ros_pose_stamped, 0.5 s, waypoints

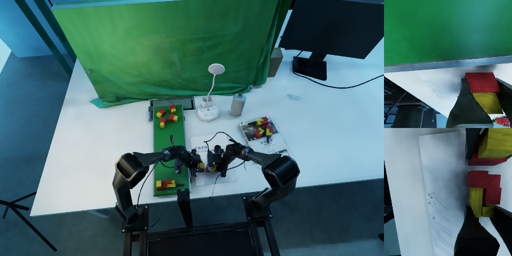R 199 -130 26, 2 26 -97, 100 -8 0, 32. L 207 -42 28, -4 -49 -87, 100 -10 1, 38. Camera -173 15 1040, 53 -3 -85, -8 -100 -2
right_pose: {position: {x: 0.1986, y: -0.1302, z: 0.0259}, orientation: {x: -0.728, y: -0.673, z: -0.097, w: 0.088}}
right_gripper: {position: 0.0316}
left_pose: {position: {x: 0.2065, y: -0.0422, z: 0.0283}, orientation: {x: 0.717, y: 0.648, z: -0.188, w: 0.174}}
left_gripper: {position: 0.0376}

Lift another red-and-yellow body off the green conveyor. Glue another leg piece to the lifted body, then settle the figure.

right_pose: {position: {x: 0.2079, y: -0.1137, z: 0.0274}, orientation: {x: -0.729, y: -0.671, z: -0.111, w: 0.077}}
right_gripper: {position: 0.0000}
left_pose: {position: {x: 0.2063, y: -0.0438, z: 0.0197}, orientation: {x: 0.716, y: 0.648, z: -0.193, w: 0.174}}
left_gripper: {position: 0.0000}
